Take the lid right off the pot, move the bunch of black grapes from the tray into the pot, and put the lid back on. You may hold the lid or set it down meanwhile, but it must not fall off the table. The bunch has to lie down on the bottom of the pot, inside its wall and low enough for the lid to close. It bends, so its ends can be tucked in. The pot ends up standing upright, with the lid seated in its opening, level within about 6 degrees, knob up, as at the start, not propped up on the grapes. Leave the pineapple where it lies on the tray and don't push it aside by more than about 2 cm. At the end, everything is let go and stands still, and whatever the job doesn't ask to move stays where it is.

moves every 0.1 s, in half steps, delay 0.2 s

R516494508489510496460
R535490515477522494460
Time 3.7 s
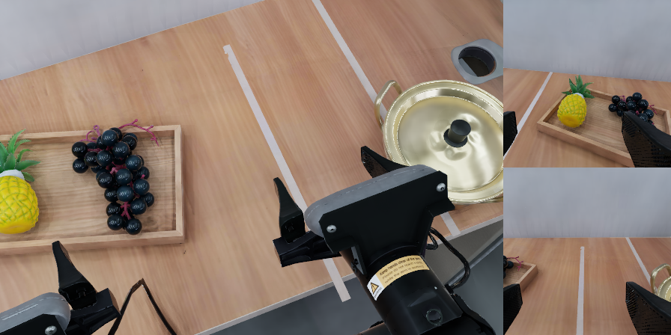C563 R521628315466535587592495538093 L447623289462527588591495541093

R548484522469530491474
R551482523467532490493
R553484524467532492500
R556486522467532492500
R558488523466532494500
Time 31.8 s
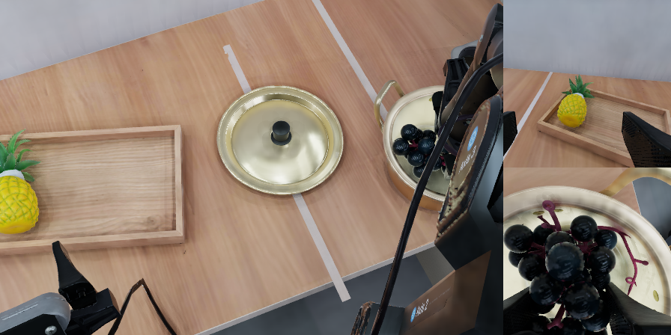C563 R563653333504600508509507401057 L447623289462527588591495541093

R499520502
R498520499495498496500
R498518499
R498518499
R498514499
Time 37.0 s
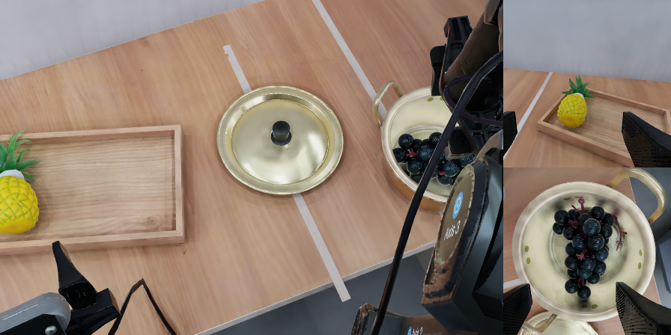C563 R558636334501599511510511401075 L447623289462527588591495541093

R459500508508452490490
R461502509510450489490
R462502510510450489490
R462502510510450489491
R462500512510450489495
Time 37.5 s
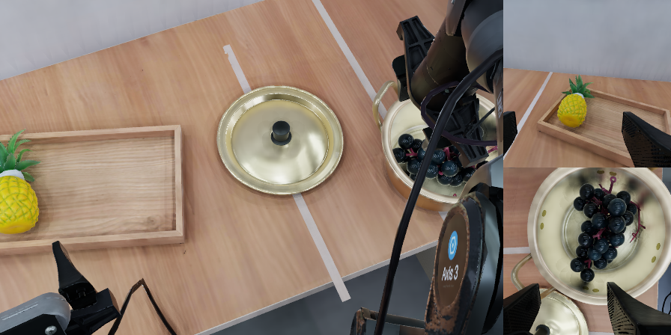C563 R550636335502599515536514408060 L447623289462527588591495541093

R460500511510450489500
R460500511510450489500
R461500509510450489500
R461500509510448489500
R460500511510448489500
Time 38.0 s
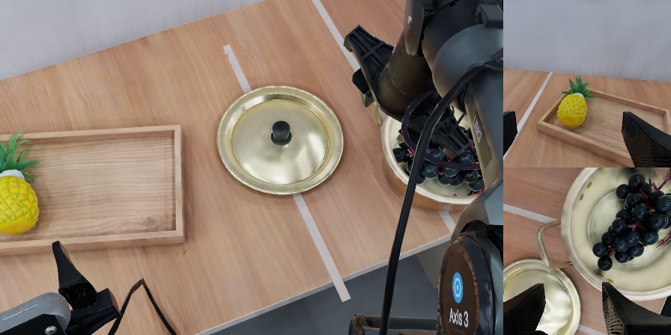C563 R541636337501598522568515428051 L447623289462527588591495541093

R460500511511448487500
R460500511511450487500
R460500511510450489500
R460500511510450489500
R459500513510448489500
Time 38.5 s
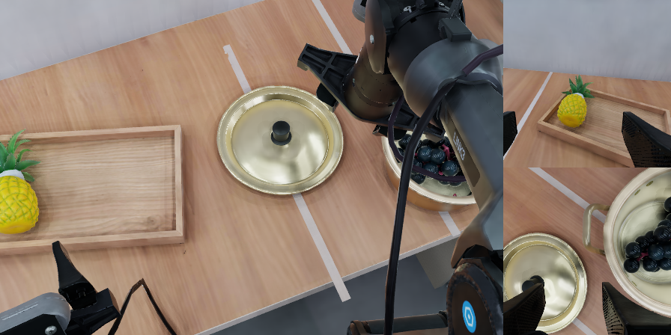C563 R532637338499596527589513457051 L447623289462527588591495541093

R457500512510448489500
R459500513510450489500
R458502510510450491500
R458506510510450491500
R458508510508450490500
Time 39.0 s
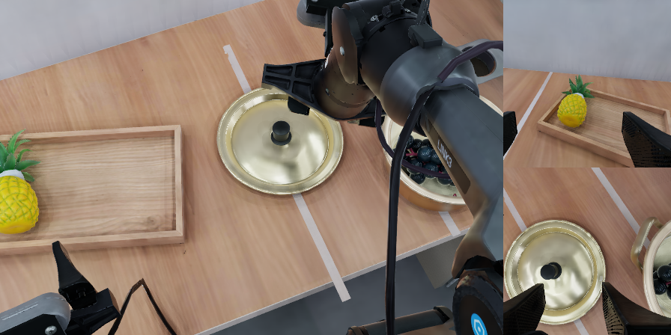C563 R524637339495595531599508491051 L447623289462527588591495541093

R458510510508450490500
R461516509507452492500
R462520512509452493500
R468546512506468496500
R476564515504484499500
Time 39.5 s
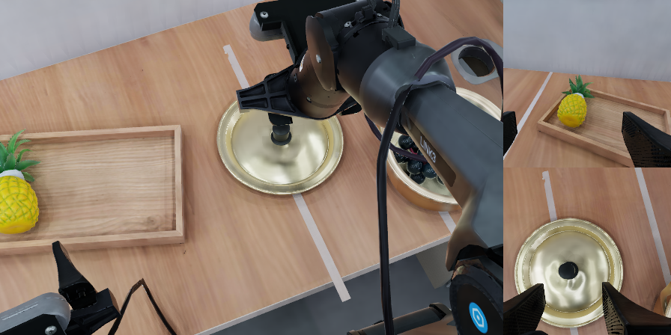C563 R517639341491594534597501526051 L447623289462527588591495541093

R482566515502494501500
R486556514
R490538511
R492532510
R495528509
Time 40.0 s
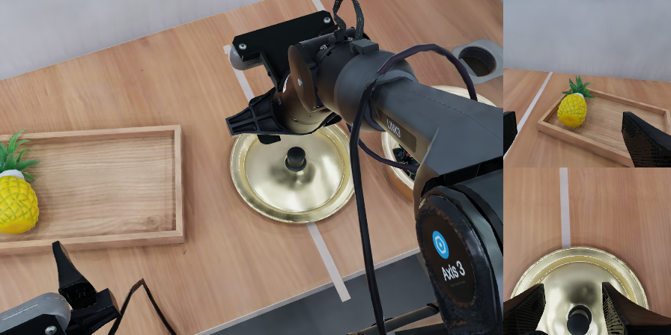C563 R513650343488594533593499537051 L447623289462527588591495541093

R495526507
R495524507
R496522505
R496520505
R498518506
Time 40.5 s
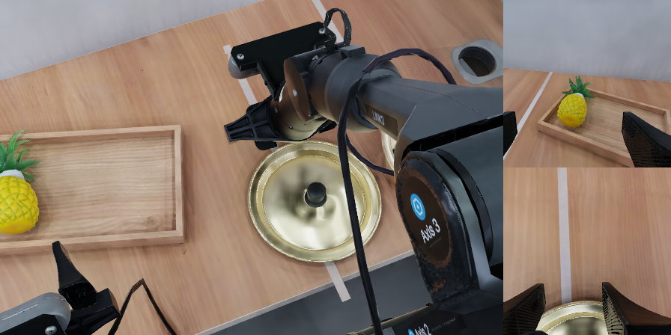C563 R512655344488594533593499536051 L447623289462527588591495541093

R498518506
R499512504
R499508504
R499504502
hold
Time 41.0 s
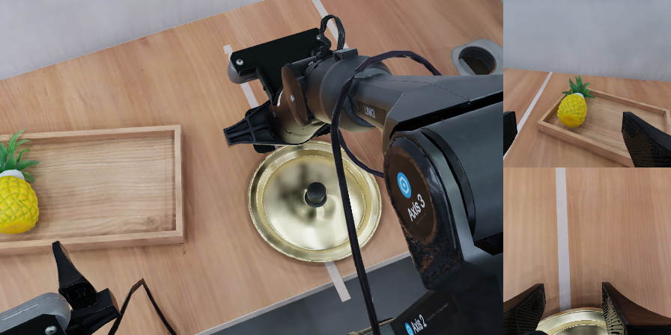C563 R512658345488593533593499536051 L447623289462527588591495541093

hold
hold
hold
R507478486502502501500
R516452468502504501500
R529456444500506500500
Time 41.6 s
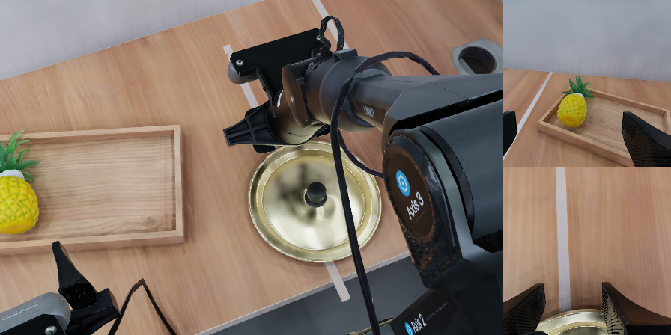C563 R512658345488593534593499536051 L447623289462527588591495541093

R537474428498506499500
R534492436
R532500441498504499500
R531502450
R528504453500506500500
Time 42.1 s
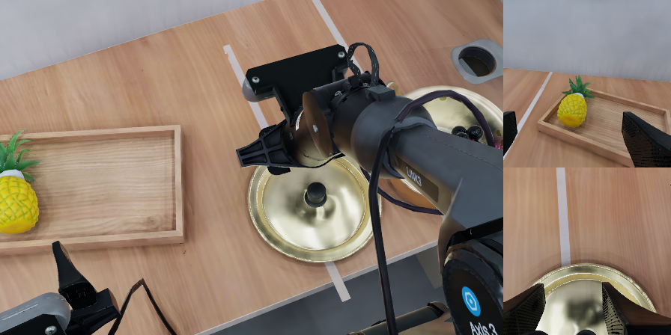C563 R517653334488593535594499534051 L447623289462527588591495541093

R523504460
R516502474
R512508485
R508512490
R505514491
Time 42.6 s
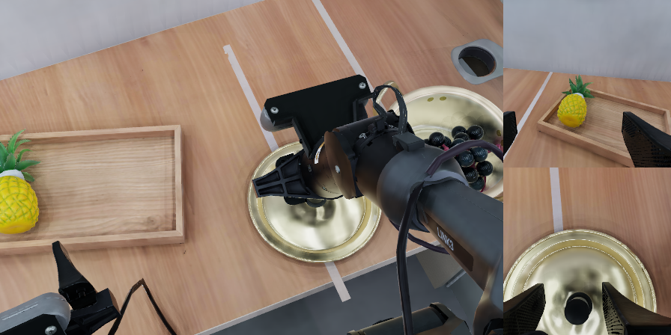C563 R521654326489593535595499532051 L447623289462527588591495541093

R504514495
R505514498
R505514498
R505514498
R505510498
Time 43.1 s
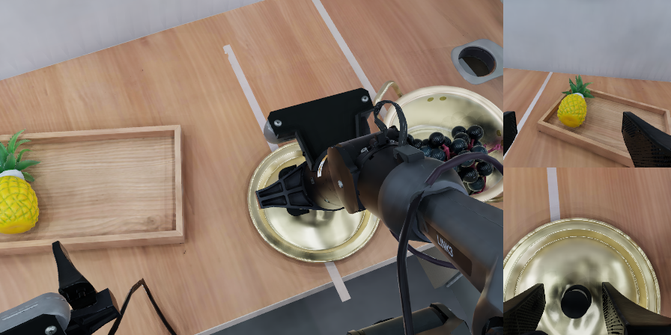C563 R522656324489593535595499532051 L447623289462527588591495541093

R503504499
hold
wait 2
R502502501500500500492
R502502501500500500492
R502500501500500500485
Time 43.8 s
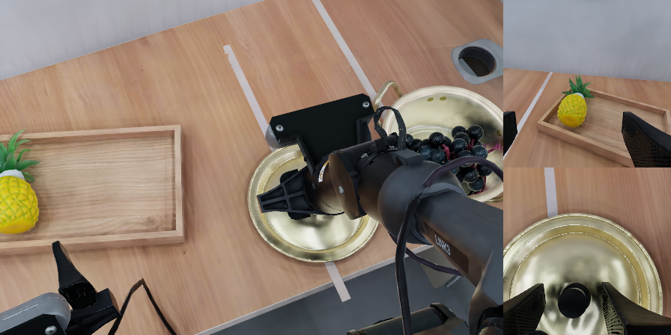C563 R522658323489593535595499531049 L447623289462527588591495541093

R502500501500500500485
R502500501500500500485
R500500500500500500485
R500500500500502500485
R500500500500502500486
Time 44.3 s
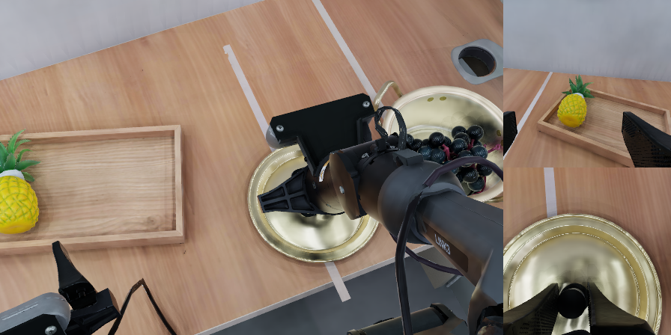C563 R522658323489593535595499532025 L447623289462527588591495541093

R500500500500502500492
R500500500500500500492
R492456497500512500492
R485410495500522500490
R490374498500534500490
